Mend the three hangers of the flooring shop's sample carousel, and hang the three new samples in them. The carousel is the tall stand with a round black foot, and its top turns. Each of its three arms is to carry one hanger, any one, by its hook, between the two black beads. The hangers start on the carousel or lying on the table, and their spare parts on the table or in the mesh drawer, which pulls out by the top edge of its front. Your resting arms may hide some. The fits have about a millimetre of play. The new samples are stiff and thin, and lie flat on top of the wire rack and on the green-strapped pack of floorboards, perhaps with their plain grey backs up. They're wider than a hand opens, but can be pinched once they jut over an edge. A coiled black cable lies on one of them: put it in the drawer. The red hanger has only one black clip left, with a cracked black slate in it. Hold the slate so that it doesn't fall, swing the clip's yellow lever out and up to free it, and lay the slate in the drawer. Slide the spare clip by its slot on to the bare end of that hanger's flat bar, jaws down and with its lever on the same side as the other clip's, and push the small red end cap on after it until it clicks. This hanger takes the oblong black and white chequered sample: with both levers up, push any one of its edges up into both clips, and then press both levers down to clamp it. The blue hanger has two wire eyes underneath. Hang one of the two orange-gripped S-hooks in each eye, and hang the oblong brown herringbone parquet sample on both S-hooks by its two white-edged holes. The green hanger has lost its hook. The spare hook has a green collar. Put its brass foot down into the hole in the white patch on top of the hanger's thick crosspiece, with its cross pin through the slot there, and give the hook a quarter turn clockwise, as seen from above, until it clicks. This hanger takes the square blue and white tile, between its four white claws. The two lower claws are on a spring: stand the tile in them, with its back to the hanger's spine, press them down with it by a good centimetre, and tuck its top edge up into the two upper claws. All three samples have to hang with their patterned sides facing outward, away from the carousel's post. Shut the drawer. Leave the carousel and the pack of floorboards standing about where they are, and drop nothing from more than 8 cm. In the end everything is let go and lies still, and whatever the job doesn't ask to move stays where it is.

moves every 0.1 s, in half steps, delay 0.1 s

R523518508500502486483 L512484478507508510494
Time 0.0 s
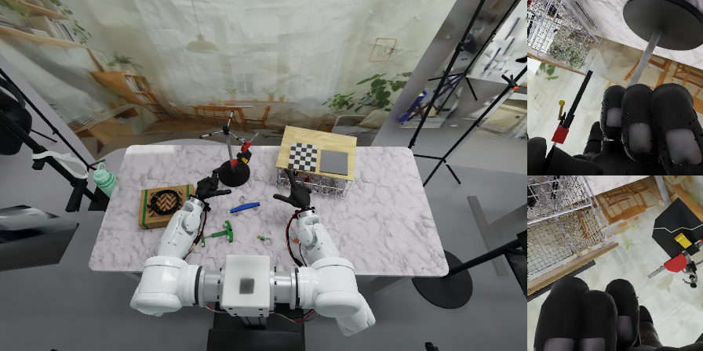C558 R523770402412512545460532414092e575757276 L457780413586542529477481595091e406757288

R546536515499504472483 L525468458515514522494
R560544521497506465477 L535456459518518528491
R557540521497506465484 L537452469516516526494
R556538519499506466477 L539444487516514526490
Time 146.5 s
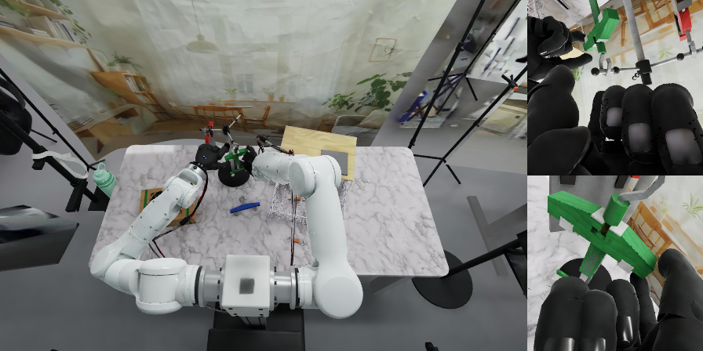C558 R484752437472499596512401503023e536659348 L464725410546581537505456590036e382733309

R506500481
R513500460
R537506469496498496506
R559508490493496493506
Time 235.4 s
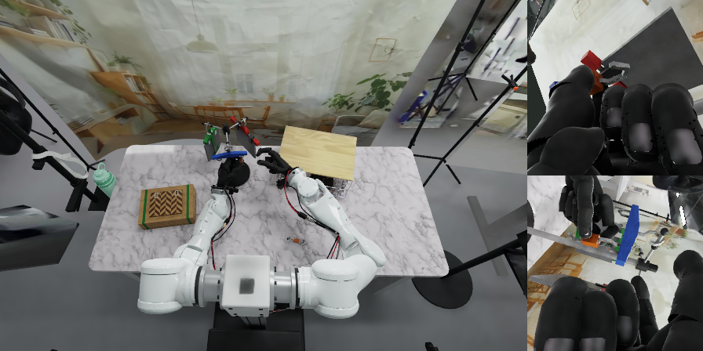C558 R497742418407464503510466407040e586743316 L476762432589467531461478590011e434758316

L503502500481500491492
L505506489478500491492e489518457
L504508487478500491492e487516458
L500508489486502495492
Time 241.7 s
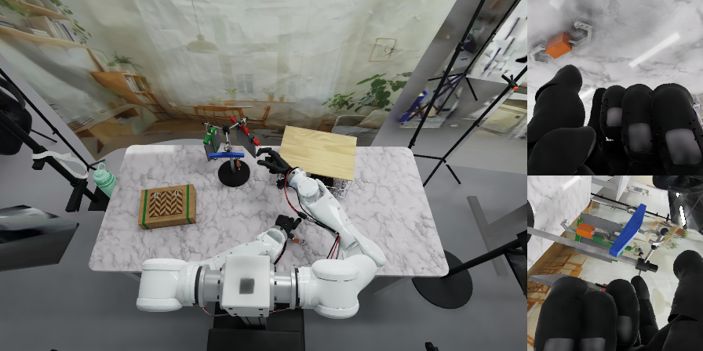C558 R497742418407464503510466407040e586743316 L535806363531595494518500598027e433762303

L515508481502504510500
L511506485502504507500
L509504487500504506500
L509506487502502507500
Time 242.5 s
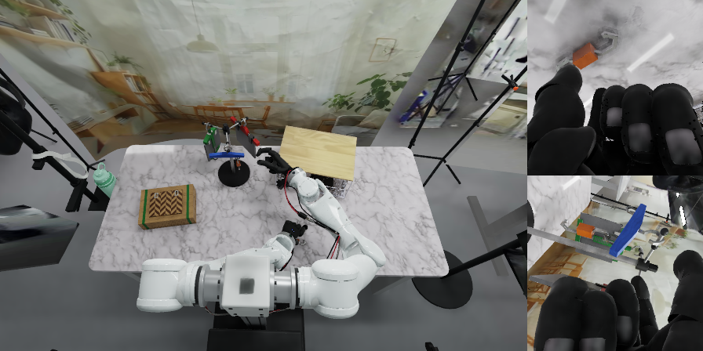C558 R497742418407464503510466407040e586743316 L538808358522597494522501598027e437762304

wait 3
L501518499500500500493
L501532499500502500493
L500536497
L500530497
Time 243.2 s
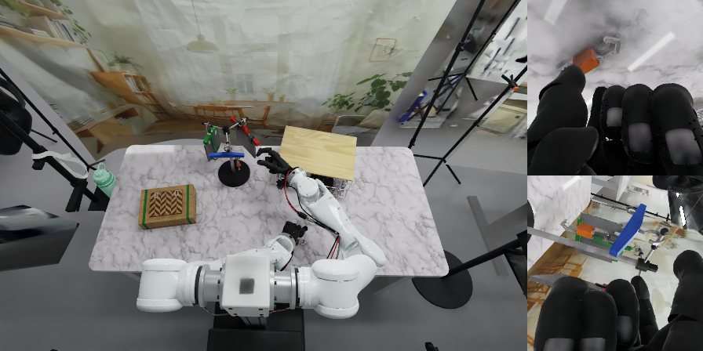C558 R497742418407464503510466407040e586743316 L538812358522597495523500597023e438762304

L500520497
L500518497
L500516500
L499518499
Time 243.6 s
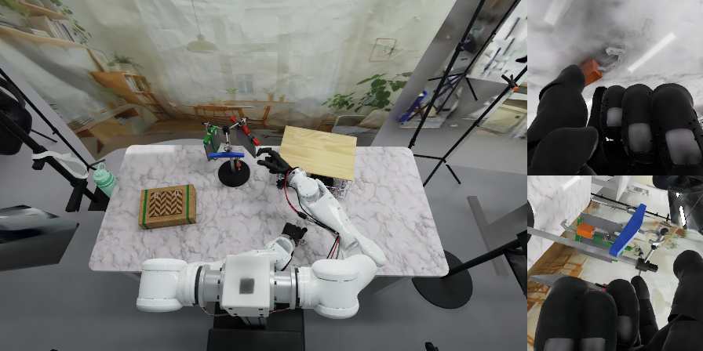C558 R497742418407464503510466407040e586743316 L539816359522597495523500597023e438762303

L500516497
L500514497
L500510497499500499491
L500506497500500500491
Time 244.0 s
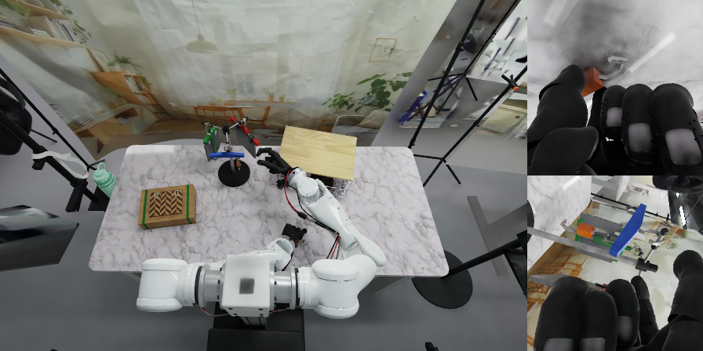C558 R497742418407464503510466407040e586743316 L539818358522597495523500597017e439762302

L499504499500500500484
L499502499500500500488
L500502497499500499492
L500502497499500499492
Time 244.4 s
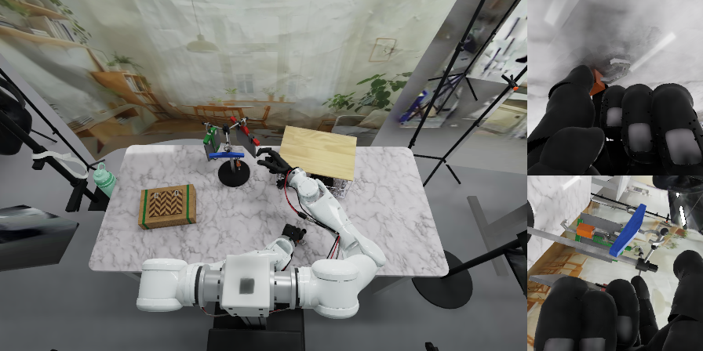C558 R497742418407464503510466407040e586743316 L539818358522597495524500597012e439762302

L499502499500500500492
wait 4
L497474503
L496446504500498497492
L485436525502498483492
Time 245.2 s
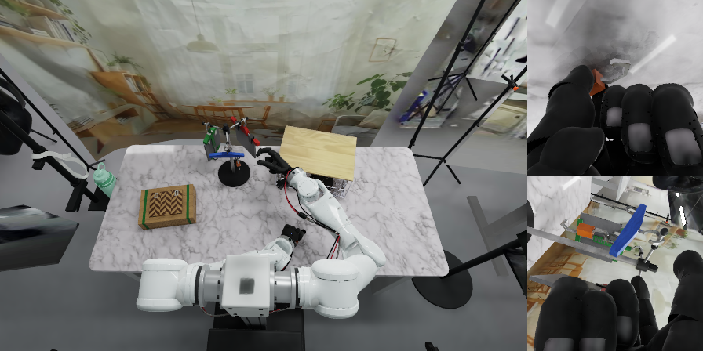C558 R497742418407464503510466407040e586743316 L538814358522597494523501597012e436762302

L469448542503496470492
L449464551505494469492
L448468550503494470492
L459476538502496477492
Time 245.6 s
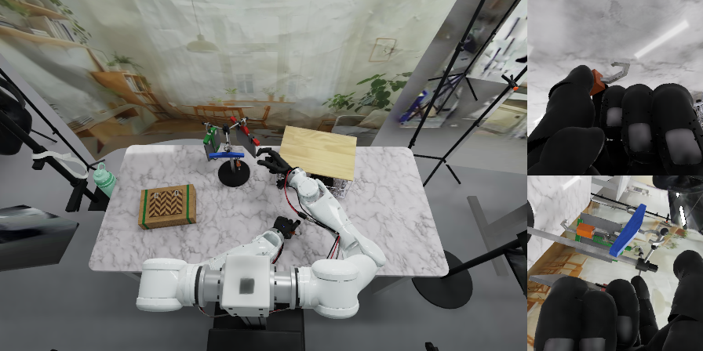C558 R497742418407464503510466407040e586743316 L531806366543590496520494598012e426762300

L457476540504494479492
L455472543505494474492
L452476543505494477492
L450476541505494477492
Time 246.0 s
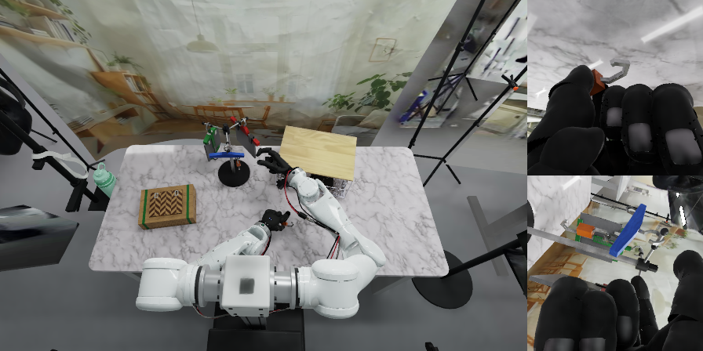C558 R497742418407464503510466407040e586743316 L522801374557582500516489598012e418761297

L449470543505492474492
L448472544505492477492
L449472540506492479492
L445472541506492476492
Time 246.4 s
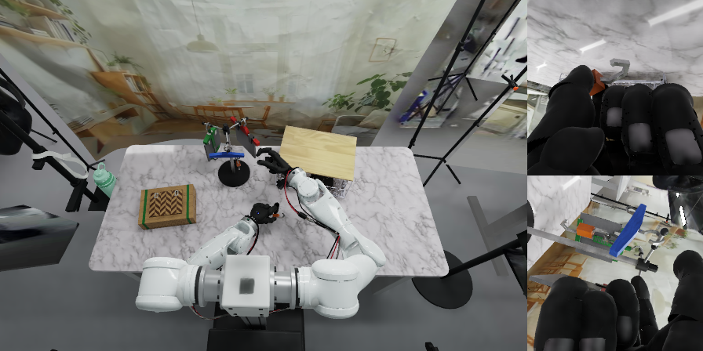C558 R497742418407464503510466407040e586743316 L513795382571570506509483598012e412759294

L448476539505494477492
L445474539505492477492
L445470539506492476492
L446474537505492480492
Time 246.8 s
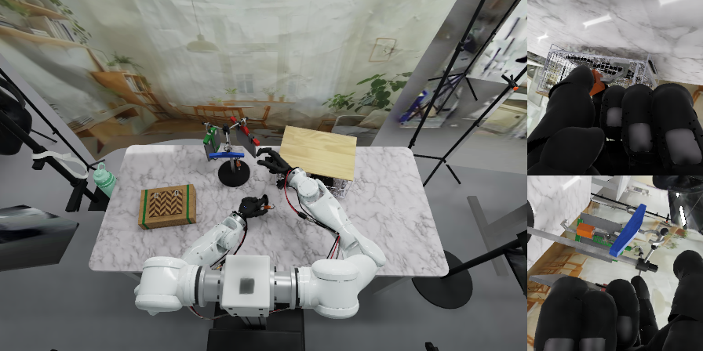C558 R497742418407464503510466407040e586743316 L502789389582556512501478598012e408758292

L445474536505492480492
L445470536506492476492
L446474534505492477492
L445474533505492477492
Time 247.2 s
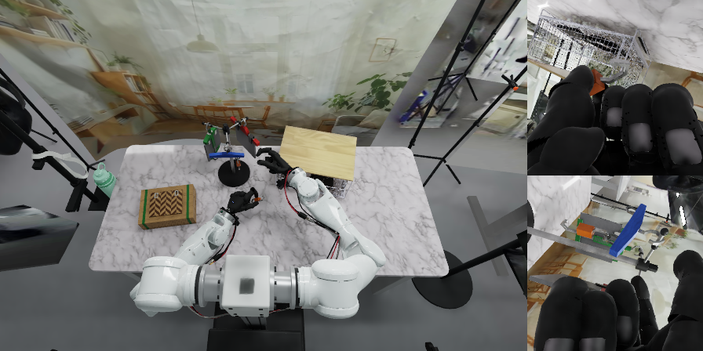C558 R497742418407464503510466407040e586743316 L492783396589542518492475597012e406757291

L442470533506492476492
L445472533506492479492
L446472532506492479492
L442468533508492474492
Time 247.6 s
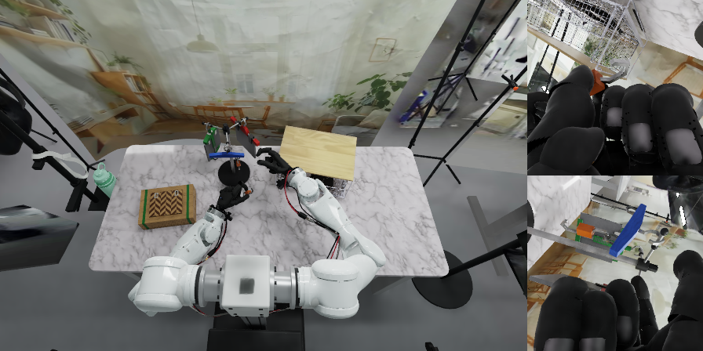C558 R497742418407464503510466407040e586743316 L481778401594525524483474595012e406757291

L446470532508492477492
L447468533508492477492
L446464534508492474492
L449468534505492477492
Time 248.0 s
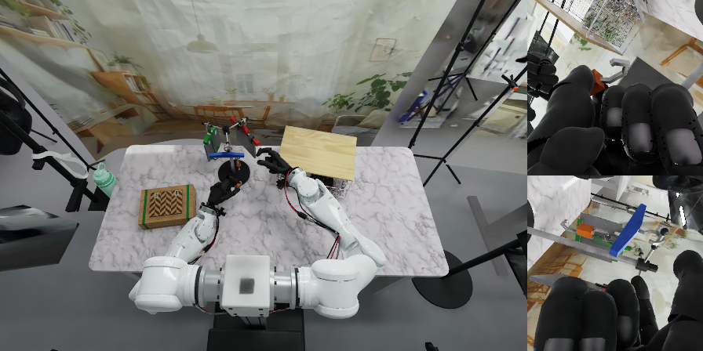C558 R497742418407464503510466407040e586743316 L470772407595507529474473593012e406757293

L450468533506492476492
L447464536509490473492
L453470533506490479492
L461472530506492481492
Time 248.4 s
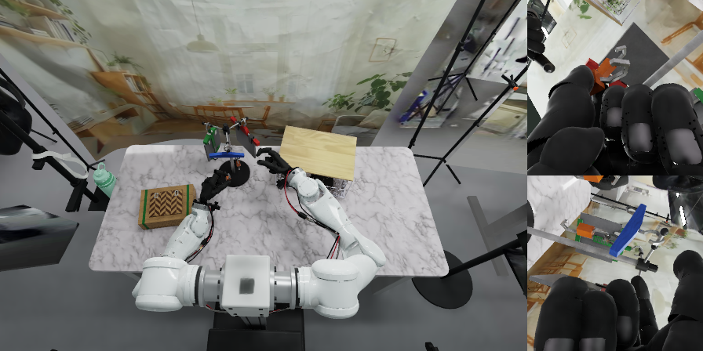C558 R497742418407464503510466407040e586743316 L460766413593491535464474590012e408757296

L468472528506494481492
L473476526505494486492
L477480522505496489492
L484484515504498490492
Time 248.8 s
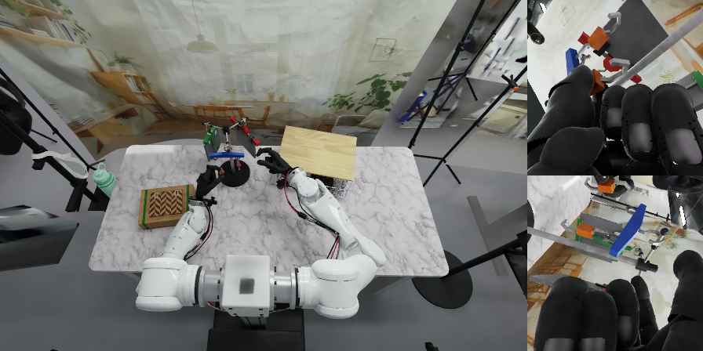C558 R497742418407464503510466407040e586743316 L454762417591480537459475588012e410758299

L489486515503498494492
L493488516
L495488517
L495488517
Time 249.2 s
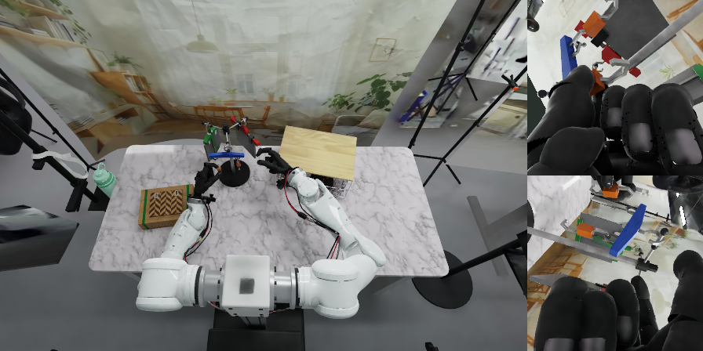C558 R497742418407464503510466407040e586743316 L452761420590478538458475587012e410758301

L495488514
L495488514
L496490510
L499492507
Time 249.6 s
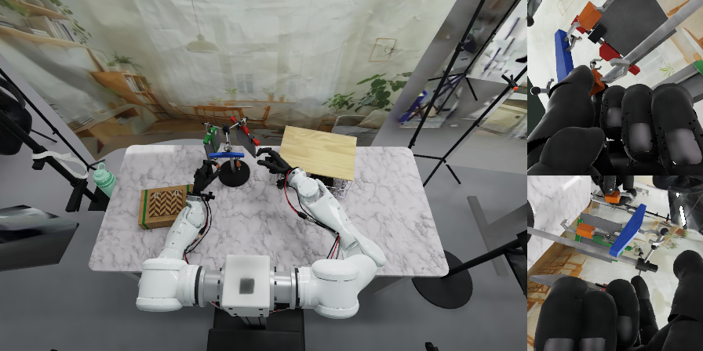C558 R497742418407464503510466407040e586743316 L451760422590478538458475587012e411757303

L500494503
L500494503
L501494501
L501494501
L501496501
hold
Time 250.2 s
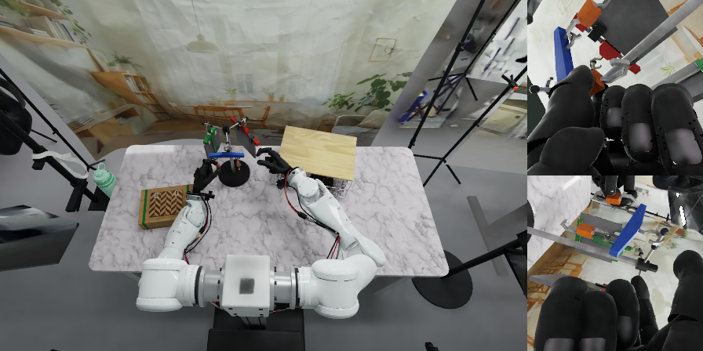C558 R497742418407464503510466407040e586743316 L451759423590478538457475587012e411757303

hold
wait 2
L495496509
L491492516500496500492
L491494519
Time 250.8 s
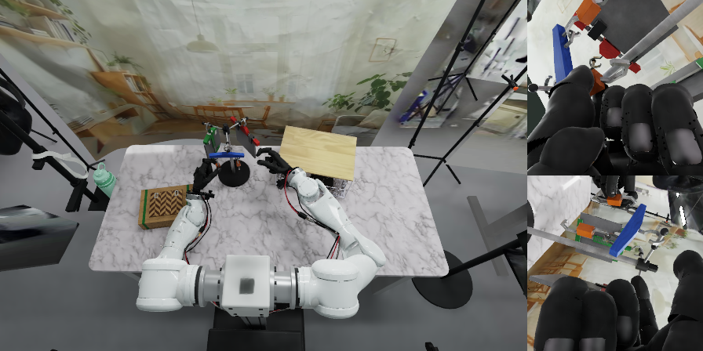C558 R497742418407464503510466407040e586743316 L450758424589477538456475587012e411757304

L491500519
L491504519
L492502520
L497504509490502496492
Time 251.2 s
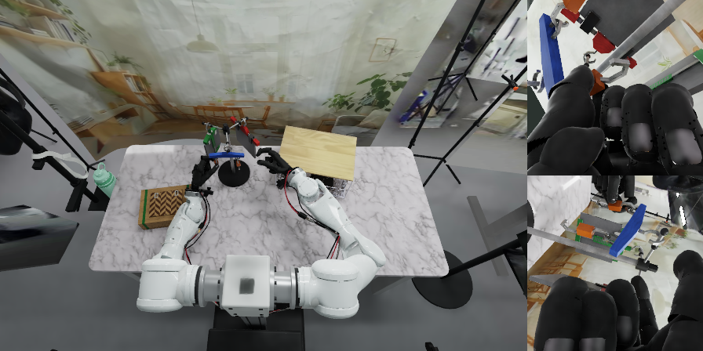C558 R497742418407464503510466407040e586743316 L448759428589477539456475586012e411757306

L503506500480502489492
L503510491477500489492
L504510490477500489492
L508510491484500493492
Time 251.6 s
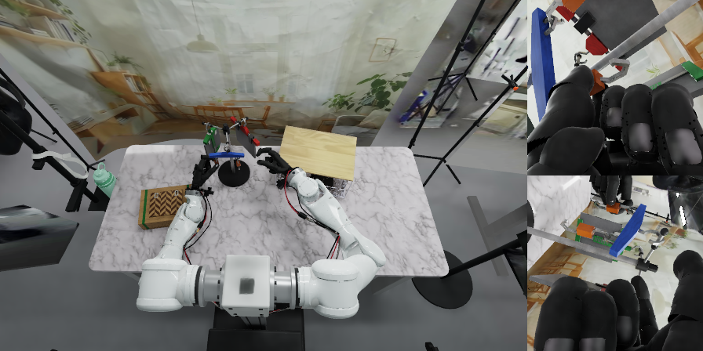C558 R497742418407464503510466407040e586743316 L449760428587476543454493589012e411757303

L512510493491502497492
L513512495
L514512497496500499492
L515514498
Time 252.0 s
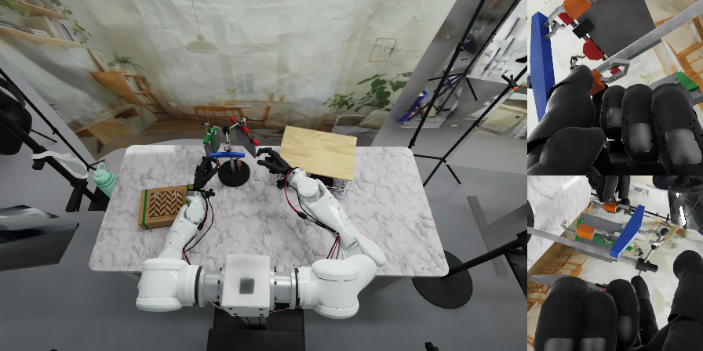C558 R497742418407464503510466407040e586743316 L450761427587477544455497589012e411758301

L515514498496500499492
L510510498
L504506498
L504504498
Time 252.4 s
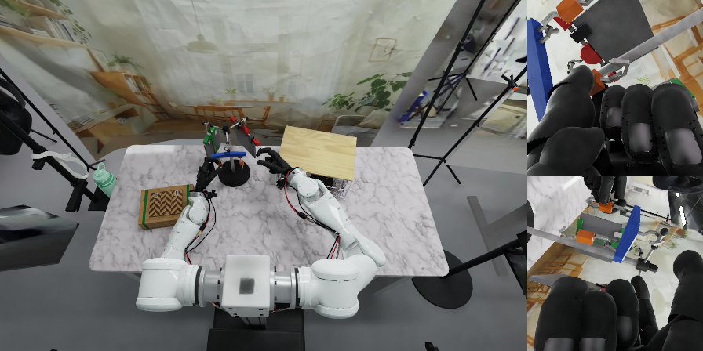C558 R497742418407464503510466407040e586743316 L452763427587477544454499589011e412758301

L504504498
L504504498
L501504499
L501504499
hold
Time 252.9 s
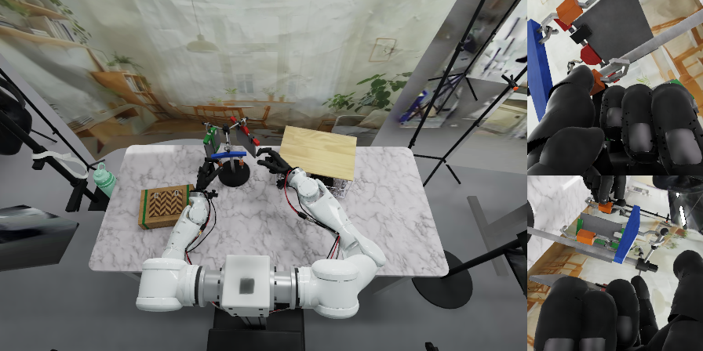C558 R497742418407464503510466407040e586743316 L452763427587477544454499589011e412758301

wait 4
L500500500500500500518
L500500500500500500518
L500500500500500500512
hold
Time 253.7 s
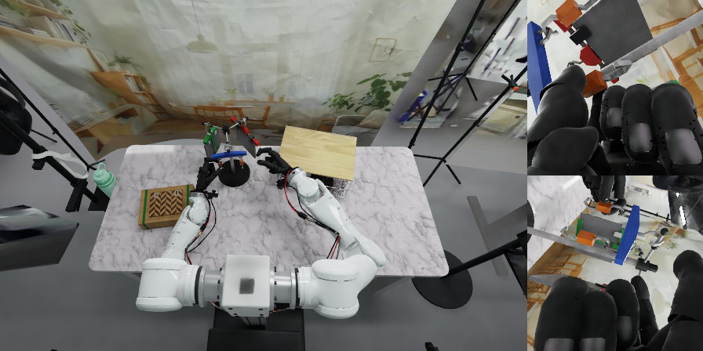C558 R497742418407464503510466407040e586743316 L452763427587477544455499589023e412758301

hold
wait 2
L480500489
L461500480
L446506464500500500508
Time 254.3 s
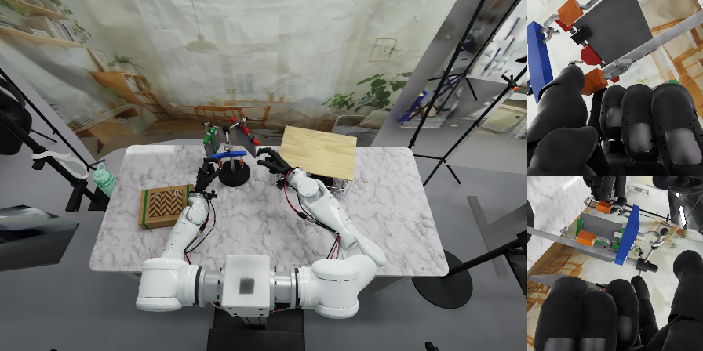C558 R497742418407464503510466407040e586743316 L449763425587477544455499589024e410758299

L447508451500500500508
L462510459
L461516469493498507500
L452520472486496515500
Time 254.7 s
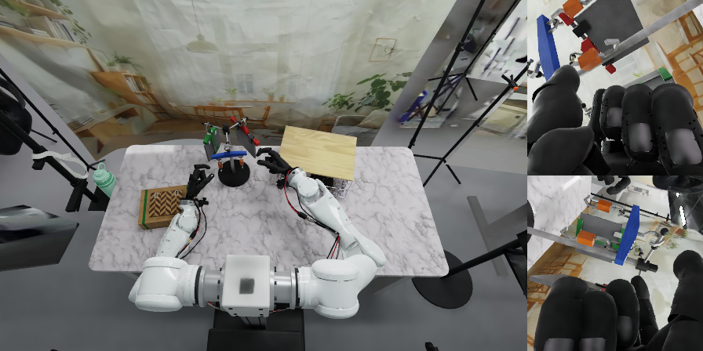C558 R497742418407464503510466407040e586743316 L441765418587479544455500589030e403755291

L446528482478492521507
L449528493475492523507
L449526499477492525507
L446526502477490525500
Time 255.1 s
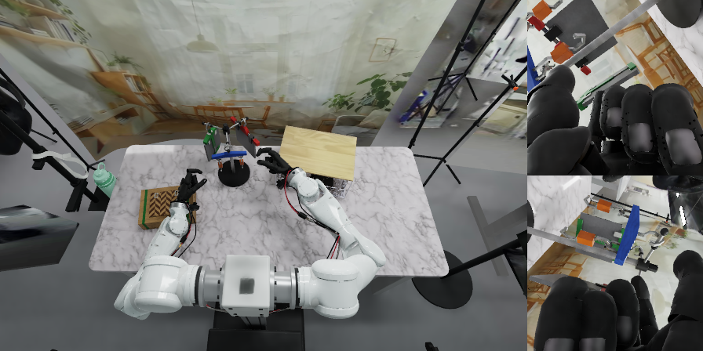C558 R497742418407464503510466407040e586743316 L431772416586501551449507586038e396751286

L446528502475490523505
L446526502475492523500
L446524502475492523505
L446524502475490523500
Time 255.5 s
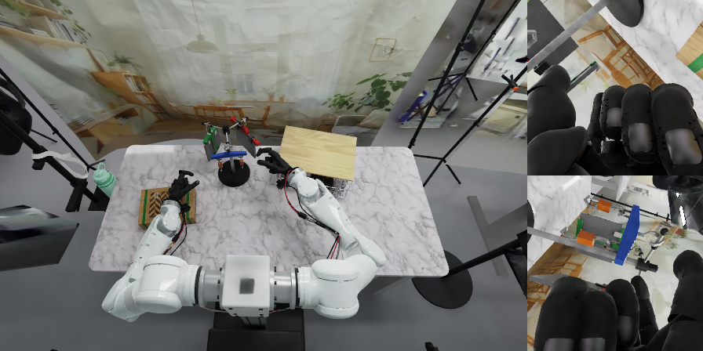C558 R497742418407464503510466407040e586743316 L420779416580526554441514580043e389746285

L448522500477490522505
L449522499477492522500
L448520498475492523500
L449518499475490523500
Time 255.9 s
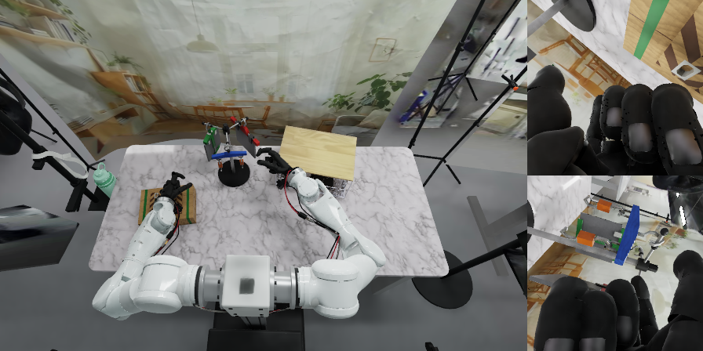C558 R497742418407464503510466407040e586743316 L409785415570548553433518572047e384741286

L450516497475490523500
L452516496475490523500
L455512496478490521500
L463510496482492516500
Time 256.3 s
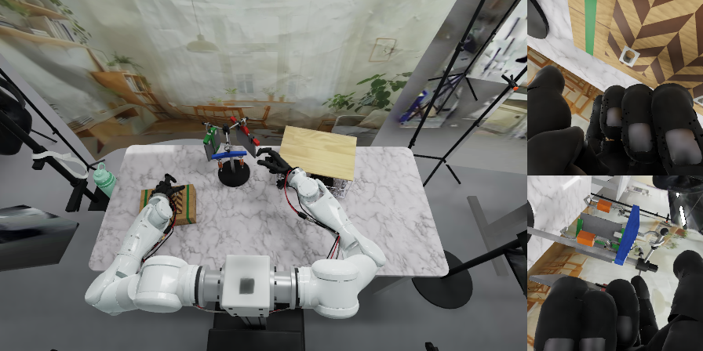C558 R497742418407464503510466407040e586743316 L399790414557568547425520563047e381737289

L467508497486494515500
L482502499493496507500
L484502499495496506500
L483504498493496507500
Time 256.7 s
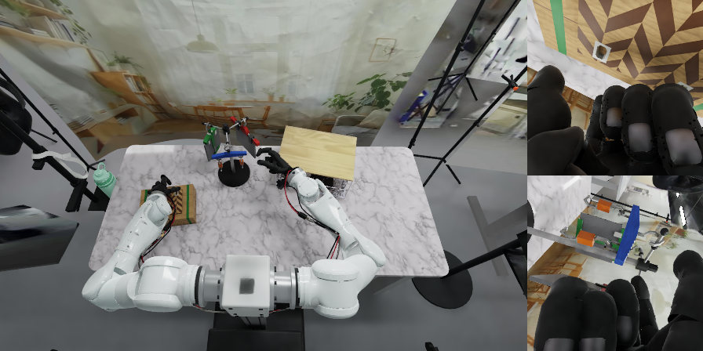C558 R497742418407464503510466407040e586743316 L394792413550575543421519559047e379735291

L482502499493496507500
L484502499493498507500
L484502499493498507500
L484502499495496506500
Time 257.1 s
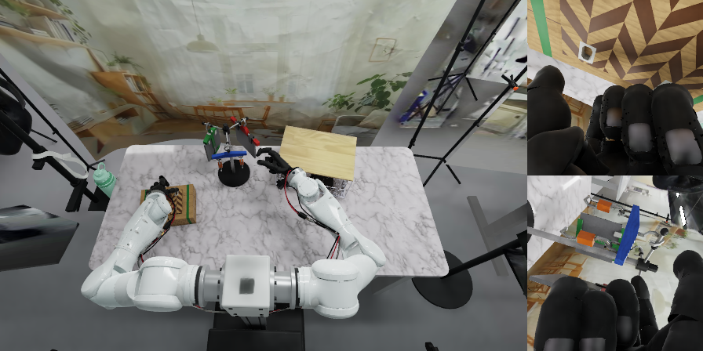C558 R497742418407464503510466407040e586743316 L392793412546579540419518556047e379734293

L484500499495496506500
L489500500
L494496503
hold
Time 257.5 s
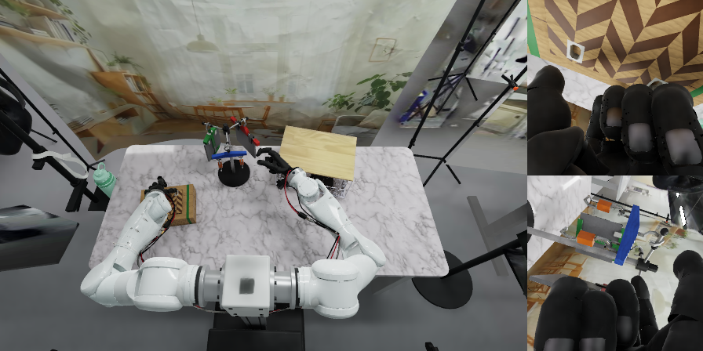C558 R497742418407464503510466407040e586743316 L390794412543581539418518554047e379734294

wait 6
L499518499
L497538497
L500544497
L501538499
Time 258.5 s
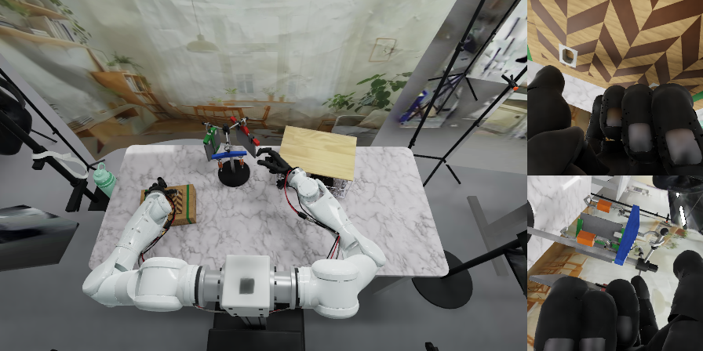C558 R497742418407464503510466407040e586743316 L389799412543582539418517554047e380735294

L503518494
L502506486
L503504476
L502504472
